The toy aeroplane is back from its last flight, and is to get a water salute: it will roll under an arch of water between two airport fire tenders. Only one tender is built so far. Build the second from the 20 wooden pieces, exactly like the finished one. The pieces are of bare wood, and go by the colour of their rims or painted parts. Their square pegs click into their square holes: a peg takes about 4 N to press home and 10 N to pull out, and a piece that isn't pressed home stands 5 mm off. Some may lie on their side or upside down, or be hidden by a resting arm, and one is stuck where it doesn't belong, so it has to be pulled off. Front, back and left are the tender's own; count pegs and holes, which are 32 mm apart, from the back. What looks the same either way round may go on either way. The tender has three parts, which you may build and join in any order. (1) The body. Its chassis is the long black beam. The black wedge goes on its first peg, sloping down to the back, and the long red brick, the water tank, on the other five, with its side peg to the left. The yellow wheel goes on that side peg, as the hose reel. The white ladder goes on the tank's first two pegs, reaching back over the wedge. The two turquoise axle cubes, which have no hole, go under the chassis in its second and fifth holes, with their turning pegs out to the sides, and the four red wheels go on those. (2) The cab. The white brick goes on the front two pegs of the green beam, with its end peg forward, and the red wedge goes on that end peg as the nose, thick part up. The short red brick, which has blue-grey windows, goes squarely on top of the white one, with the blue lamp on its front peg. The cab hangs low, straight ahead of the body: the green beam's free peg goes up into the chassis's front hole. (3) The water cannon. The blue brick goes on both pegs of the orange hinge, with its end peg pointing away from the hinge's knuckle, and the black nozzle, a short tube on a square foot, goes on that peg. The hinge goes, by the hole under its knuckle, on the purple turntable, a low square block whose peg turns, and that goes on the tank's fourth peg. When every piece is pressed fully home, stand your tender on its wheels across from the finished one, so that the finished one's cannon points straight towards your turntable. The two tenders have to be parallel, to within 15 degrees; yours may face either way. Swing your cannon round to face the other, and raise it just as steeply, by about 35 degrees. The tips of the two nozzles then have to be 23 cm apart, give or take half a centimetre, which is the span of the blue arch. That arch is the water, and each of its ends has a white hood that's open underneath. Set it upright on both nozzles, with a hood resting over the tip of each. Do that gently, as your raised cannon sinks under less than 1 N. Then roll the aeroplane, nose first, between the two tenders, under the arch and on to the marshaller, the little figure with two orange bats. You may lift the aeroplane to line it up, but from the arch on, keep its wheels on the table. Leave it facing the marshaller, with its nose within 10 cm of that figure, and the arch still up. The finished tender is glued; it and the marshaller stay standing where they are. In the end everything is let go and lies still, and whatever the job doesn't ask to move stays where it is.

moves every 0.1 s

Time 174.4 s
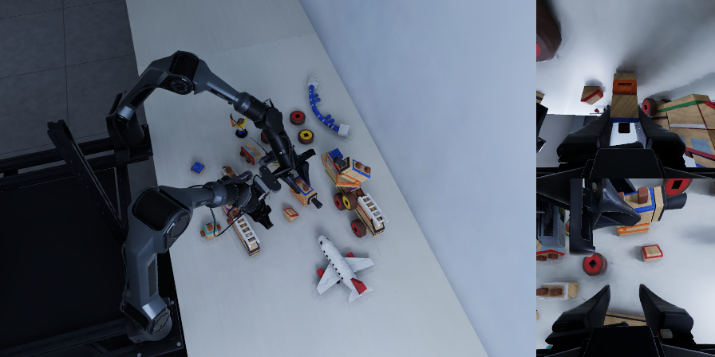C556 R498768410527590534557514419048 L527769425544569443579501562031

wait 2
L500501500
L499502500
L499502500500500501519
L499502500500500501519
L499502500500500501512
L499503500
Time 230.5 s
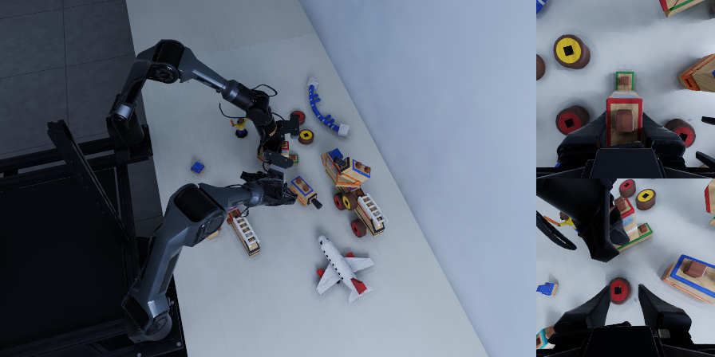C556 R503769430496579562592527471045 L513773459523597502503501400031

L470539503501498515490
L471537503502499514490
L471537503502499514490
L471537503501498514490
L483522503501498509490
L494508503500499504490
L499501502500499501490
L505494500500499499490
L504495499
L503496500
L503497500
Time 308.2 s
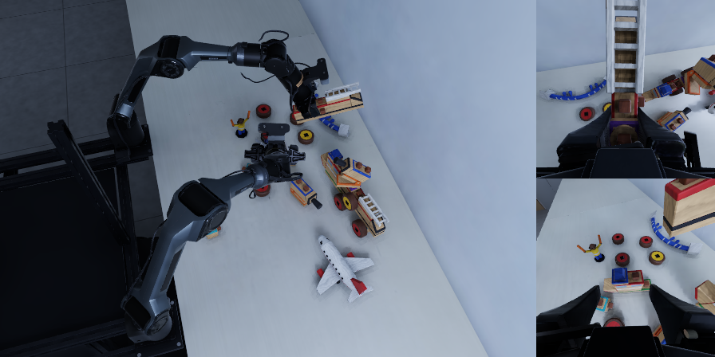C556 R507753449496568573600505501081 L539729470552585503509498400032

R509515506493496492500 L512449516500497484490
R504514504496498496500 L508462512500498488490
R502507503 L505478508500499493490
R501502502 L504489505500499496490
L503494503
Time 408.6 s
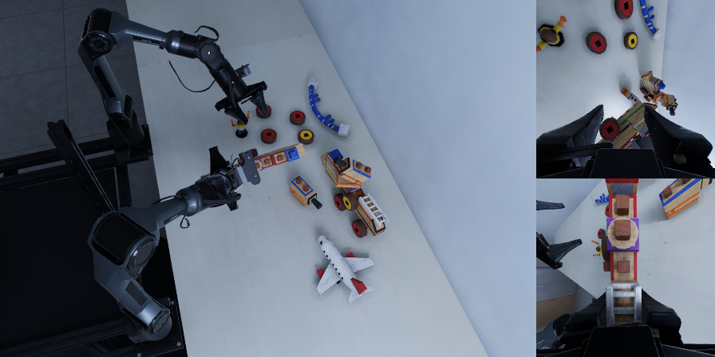C556 R476741420505572569532565431032 L496734465551581473582444488067

R503505498 L518515543540535495500
R503504498 L516521539538536498500
R503504498 L514526536537537501500
R503504498 L512533530535539504500
R501504498 L510539525534541507500
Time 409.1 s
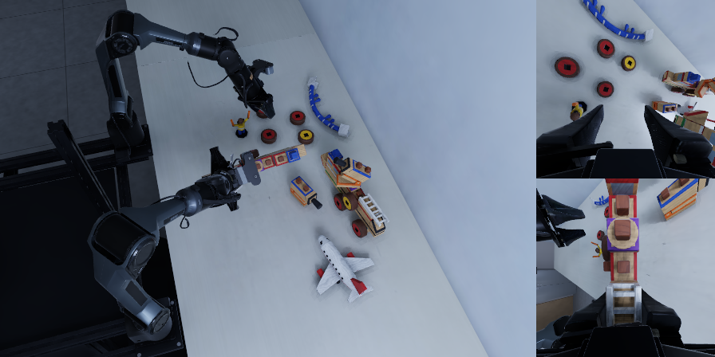C556 R477742420506572569531564430032 L502745479540591491558467425067

R500503498 L506544519529540509500
R500502499 L503547514525538510500
L502543507519532509500
L502538503514527507500
L505527501509517504500
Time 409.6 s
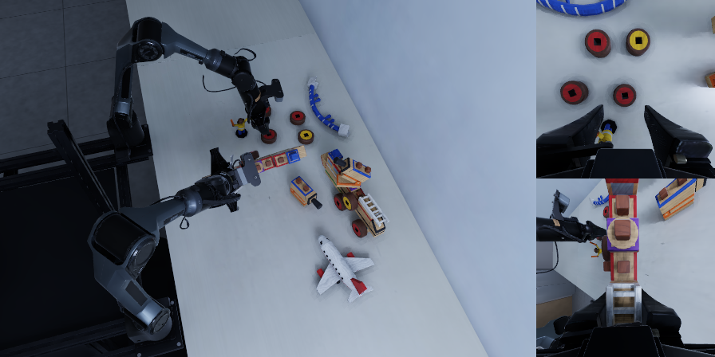C556 R477742419507572569531564430032 L501765482523597502519498402067

L507520501505510501500
L509512500502505499500
L509507500501502498500
L508502500
L507499500
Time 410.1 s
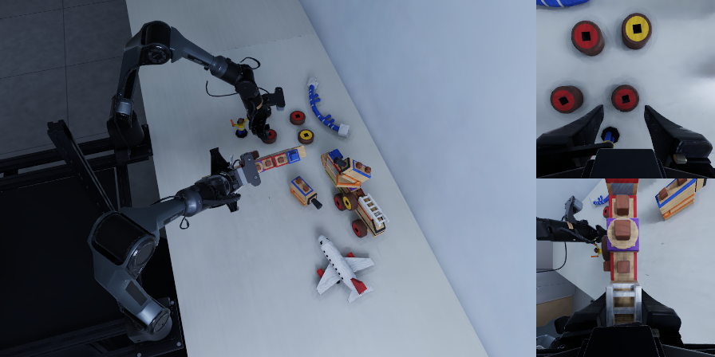C556 R477742419507572569531564430032 L502770482521598503513500401067

L506497500
L506497500
L506497500
L505497500
L503498500
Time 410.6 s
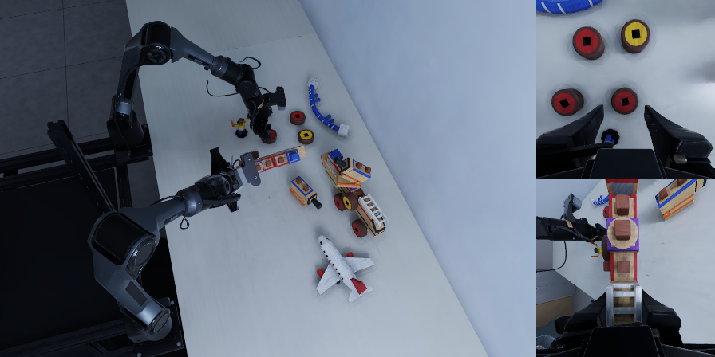C556 R477742419507572569531564430032 L503770482523597504513500401067

hold
hold
hold
L503508500
L505515500
L506520500
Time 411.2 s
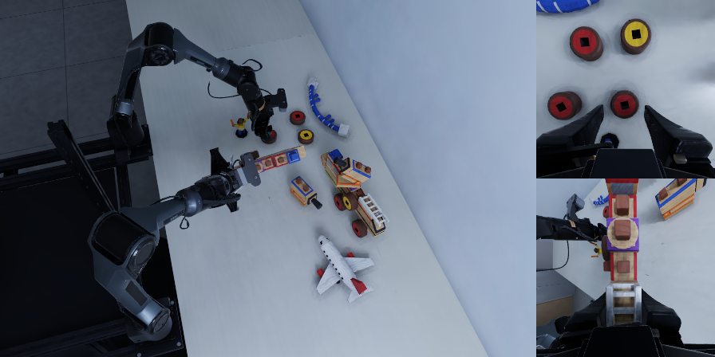C556 R477742419507572569531564430032 L504771482523597504513501401067

L506521500
L505515500
L504510500
L503505500
L502502500
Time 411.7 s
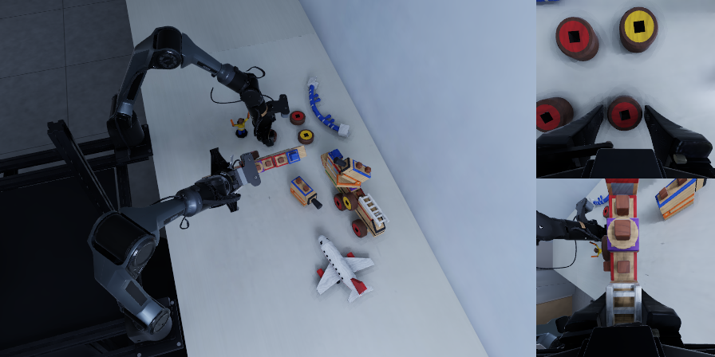C556 R477742419507572569531564430032 L506778482523597504513501401067

hold
hold
L500500500499500499475
L500500500500500499475
L499500500500500500487
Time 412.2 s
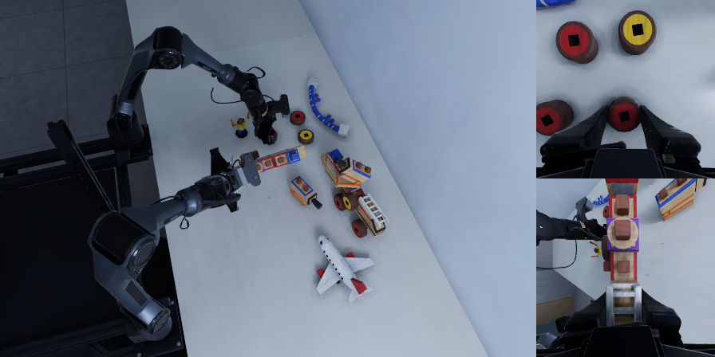C556 R477742419507572569531564430032 L507778482524597504512501401052

L498500500499499500491
L497500500499500501491
L497501500499500501491
L498501500
L498501500
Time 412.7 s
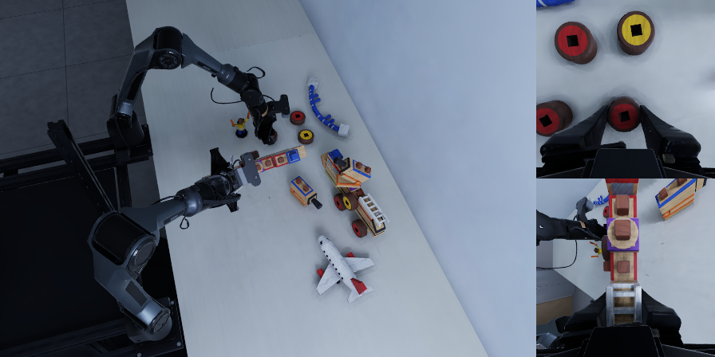C556 R477742419507572569531564430032 L507778482524597503512501401052

L498500500
L498500500
L498500500
hold
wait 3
L500494500
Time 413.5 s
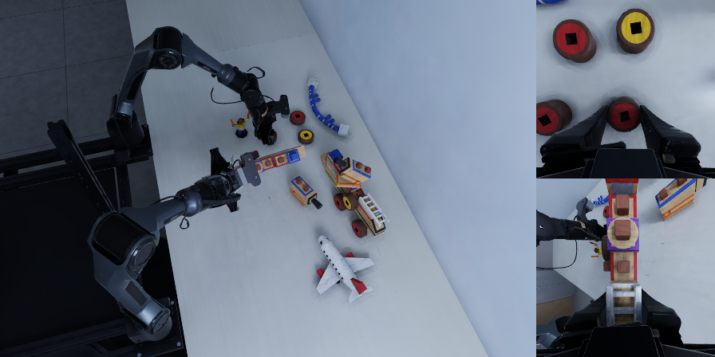C556 R477742419507572569531564430032 L506778482524597503511500401052

L501489501
L501477497498498499490
L502467494496495498490
L502459485491488496490
L501457477487481496490
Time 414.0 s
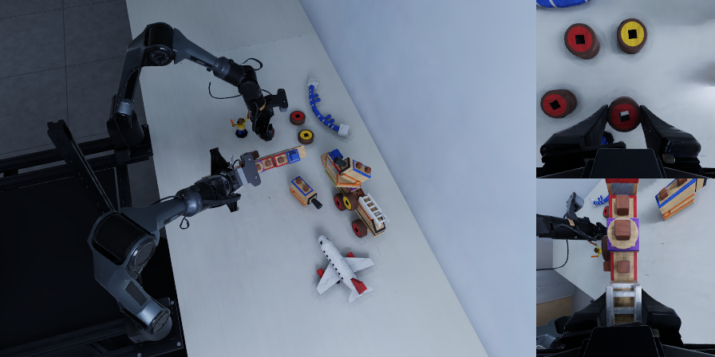C556 R477742419507572569531564430032 L504769479523597499519495402052

L494451463479472496490
L488446451473467497490
L478446442468464500490
L470449439465462504490
L463458442465463508490
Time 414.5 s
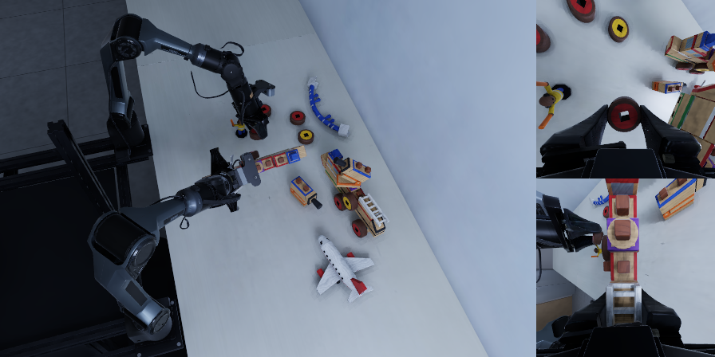C556 R477742419507572569531564430032 L496748461530592476561462430052

L460464446466464510490
L455474451467463514490
L451481453466462518490
L447493459468461522490
L446502463469461525490
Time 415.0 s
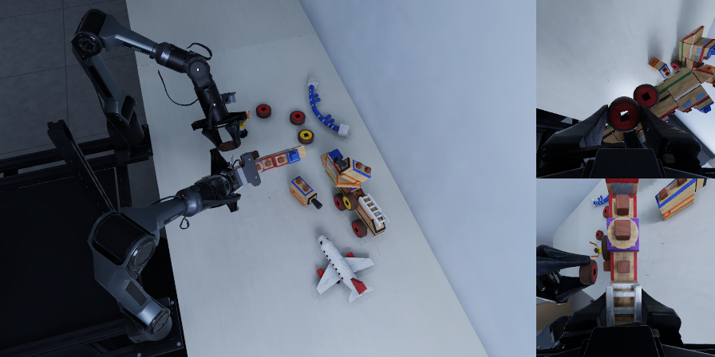C556 R477742419507572569531564430032 L477741443531583454590459485052

L462510470478470520490
L480513476486479514490
L496509484494489505490
L503506489498495501490
L505503494
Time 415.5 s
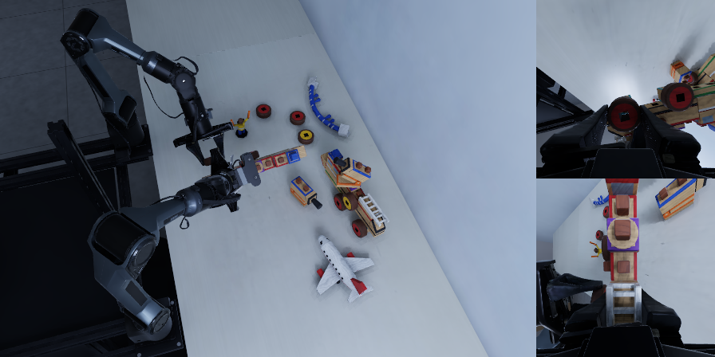C556 R477742419507572569531564430032 L466744433529579446596477518052

L504503497
L503502499
L503502499
L503502499
L503502499
L502501499
hold
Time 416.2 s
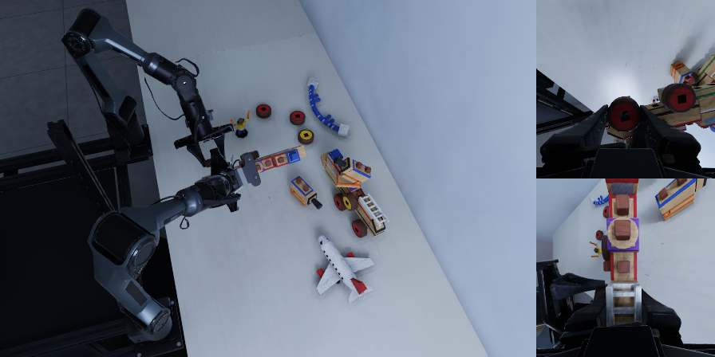C556 R477742419507572569531564430032 L466745432529579446596477519052

hold
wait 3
L502499499
L503500497500499501490
L503500497
L502501497
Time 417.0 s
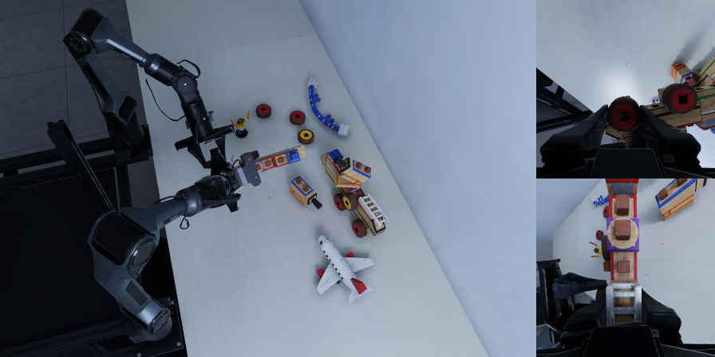C556 R477742419507572569531564430032 L467746431529579446596479520052

L502502498
L502502497
L502502498
hold
hold
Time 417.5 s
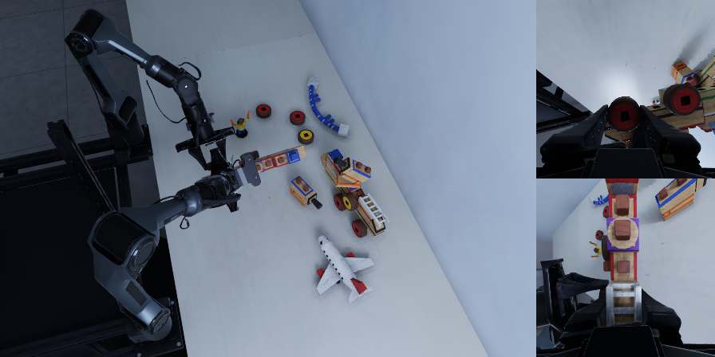C556 R477742419507573569531564430032 L467747431529580447596479520052

hold
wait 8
R499497502501500501490 L500502497
R498493504502501502490 L500505495500500501490
R497489507504501502490 L498506494499500502490
R496485509505501502490 L496506494
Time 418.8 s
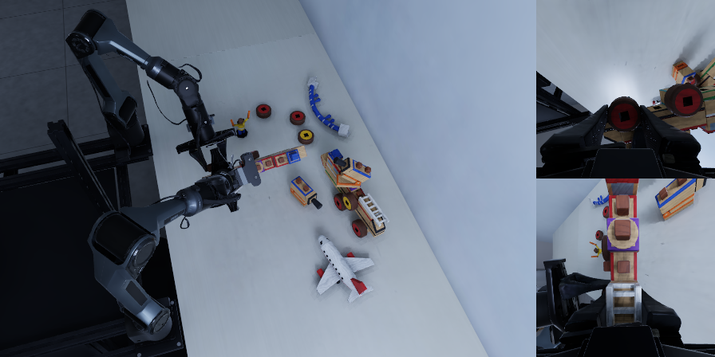C556 R477742419507573569531564430032 L468747430529580447596479521052

R495482510506501502490 L496505494499501503490
R494480512506501503490 L495505495499502503490
R495482510506501502490 L494505495499502503490
R494482510506501503490 L495505496
R494482510506501502490 L495504496
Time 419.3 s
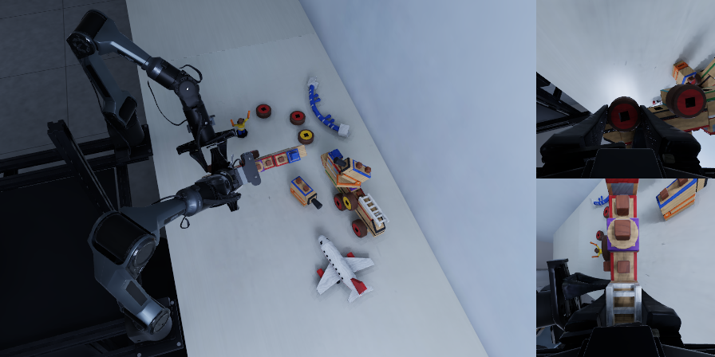C556 R477742420507572569531564430032 L468747429529579447596479521052

R494482510506501503490 L495504496
R495482510506501503490 L495504496
R495482510506501503490 L495504496
R497490506503501502490 L496501500500500502490
R500496501501501501490 L498499504500500501490
R500500499500500501490 L499497505
R501503497499500500490 L499496507501500500490
R501503497 L499496506
R501503498 L499497505
R501503498 L499497505
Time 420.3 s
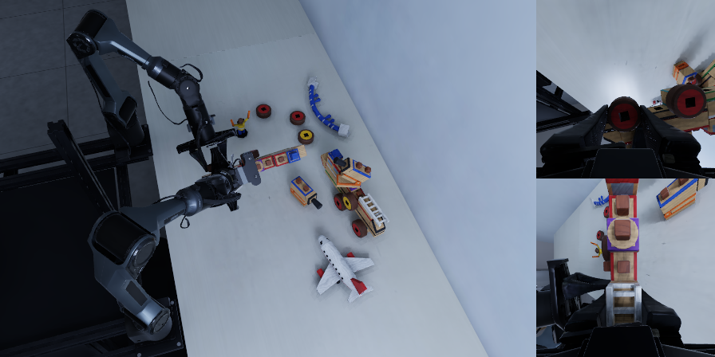C556 R477742420506572569531564430032 L468747430528580446596480520052

R501503497 L499497505
R502503497 L499497505
R502503498 L499497505
R501503498 L499498504
R501503497 L500499503
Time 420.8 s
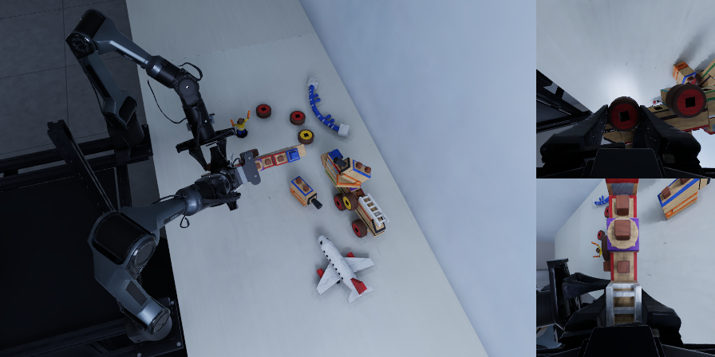C556 R476742420506572569530565430032 L467747430528580447596479520052

R502503497 L500499502
R501504497 L500499502
R501503497
R501503497
R501503497
R501503497
R501503497
R501503497
R501503498
R501503498
R501503498
R501503498
R501503498
R501502498
R501502498
R501502498
R500502498
R500502499
R501502499
R501502498
R500502498
R501502499
R501502499 L500500499
R500502498
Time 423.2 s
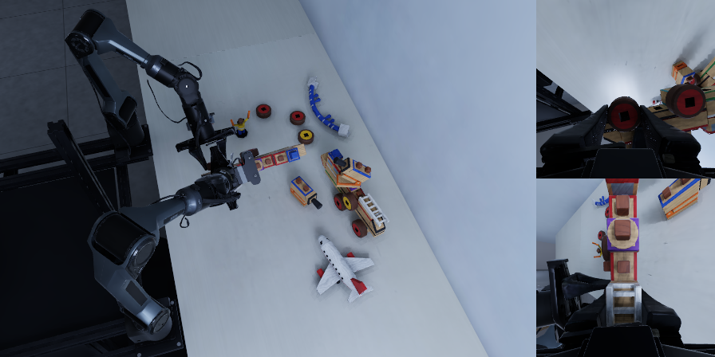C556 R476741420506571570530565430032 L467746430529580447596479520052

R501502498 L500500499500500500518
R500502499 L499500499500501500518
L499501498500501500512
R498492508 L498502495
R498488511504501501490 L498502495
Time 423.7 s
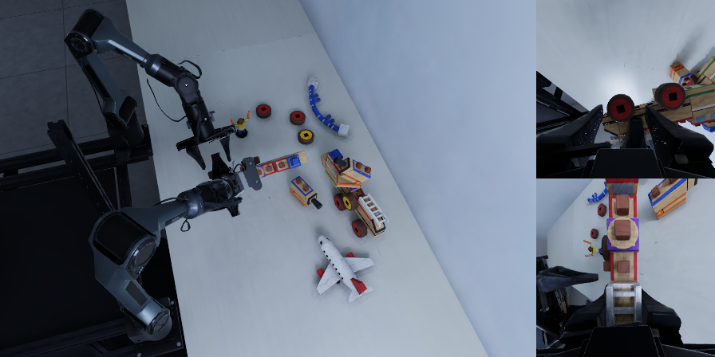C556 R477745417506574566532562428032 L468746431530580448595478521069

R498489510504501501490 L498502497
R498491508503501501490 L499502497
R499495504 L499502497
R500497502 L499501497
L497497501
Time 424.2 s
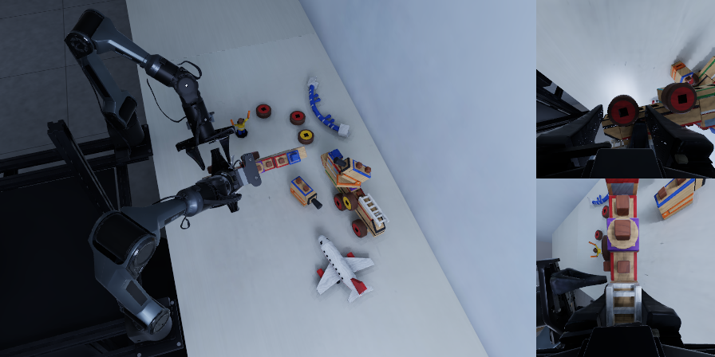C556 R477743419506573568531564429032 L467746431529580447596479520069

L496492505
L498482513501500499500
L499473520502501498500
L523473529511505492500
L545477534519510487500
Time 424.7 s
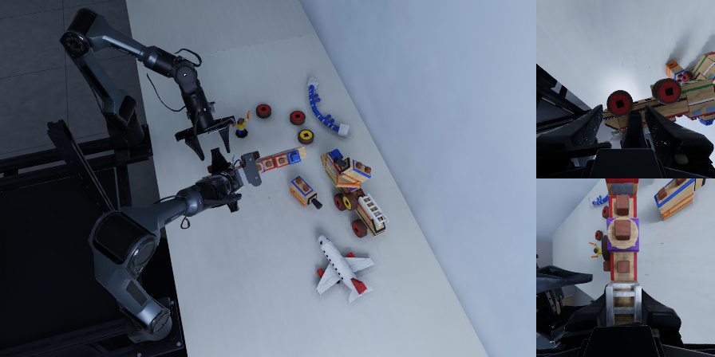C556 R477743419506573568530564429032 L470739436529581450596475515069

L561490541528515485500
L568502546533517486500
L568515550537520490500
L567521552539521493500
L565528553540521496500
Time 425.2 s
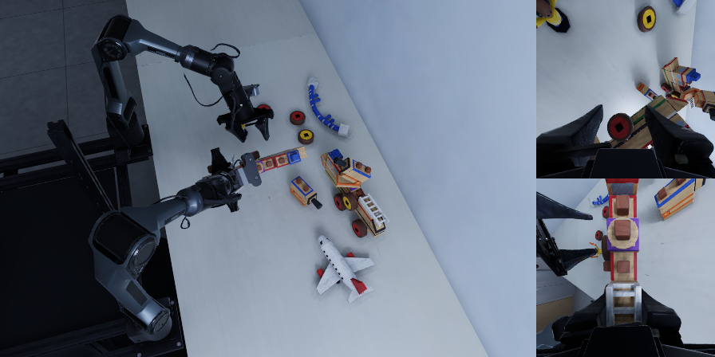C556 R477742419506573568530564429032 L497743453532593481590464475069

L563532552540521498500
L561535551540520499500
L559537550539520501500
L556536546536517501500
L553534541533514501500
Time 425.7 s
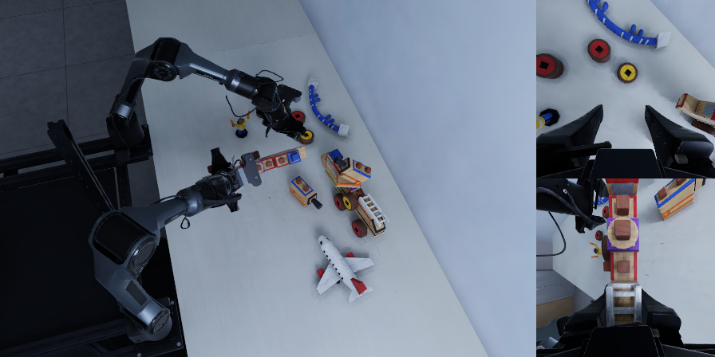C556 R477742419506573568530564429032 L519759471529594517580486441069

L542528533525509499500
L533523528517505498500
L522513519509502497500
L516504512505501497500
L511496508502500496500
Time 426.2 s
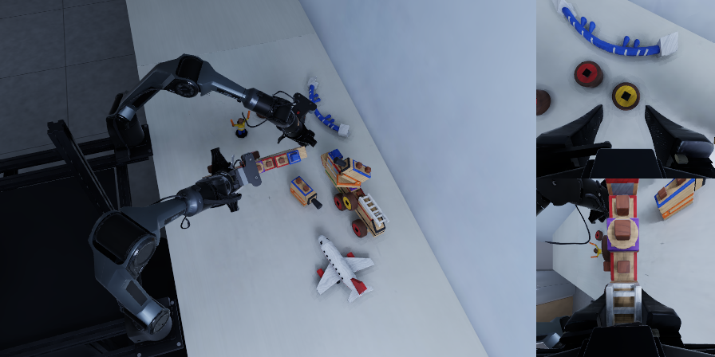C556 R477742419506573568530564429032 L530771479529589535573503432069

L509492507501500496500
L508492507501500496500
L507492507501500497500
L507492507501500497500
L507492507502500497500
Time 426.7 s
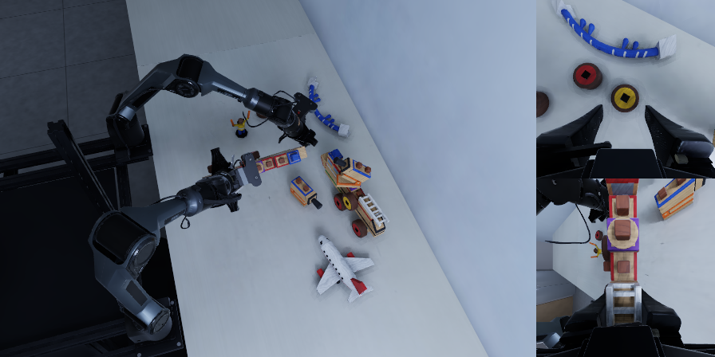C556 R477742419506573568530564429032 L531771479530589535573502432069

L506493506501500497500
L504495503
L502497501
L501497500
L500498500
L500498500
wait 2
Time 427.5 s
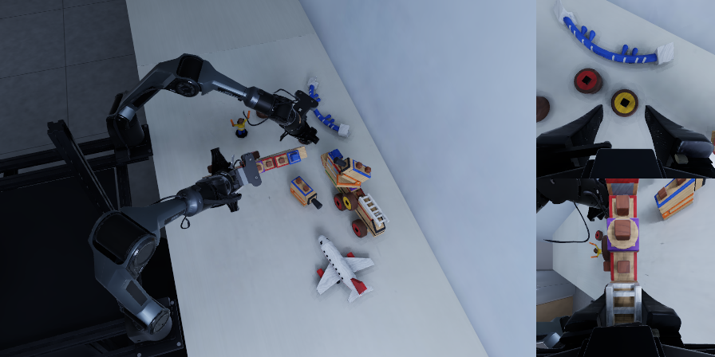C556 R477742419506573568530564429032 L532770480532588535573501432069

hold
hold
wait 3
L503507502
L506512505
L508517507
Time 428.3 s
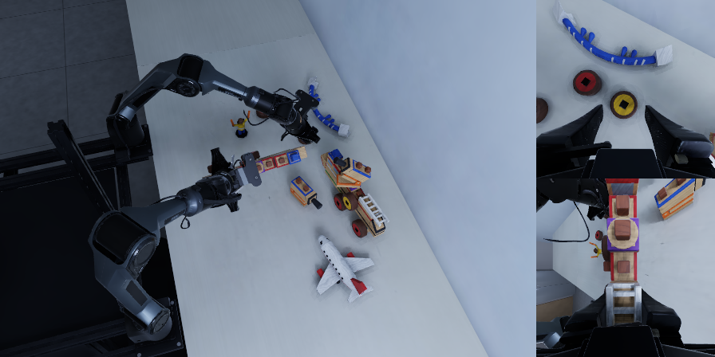C556 R477742419506573568530564429032 L533770481533588535573500432069

L509522508
L506519506
L505515504
L503510502
L502506501
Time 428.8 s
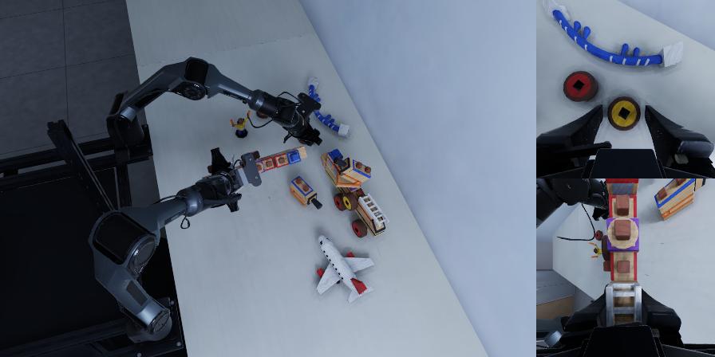C556 R477742419506573568530564429032 L535775483533588535573500432069

L501505501
L501505501
L501505501501500501474
L501505500501500501474
L500504500501500501486
